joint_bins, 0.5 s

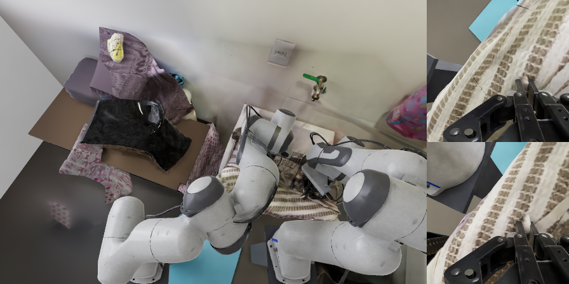R joints -4 -7 -25 -165 1 129 39, 194 -385 209, -40 30 -87, 88 39 -27, 9. L joints 87 -53 -128 -91 -48 88 40, 285 -171 219, -47 23 -85, 84 42 -35, 10. Camera -41 32 1299, 42 -1 -91, 0 -100 1

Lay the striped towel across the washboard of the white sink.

126 113 127 142 119 100 135 208 138 128 130 150 132 111 122 200
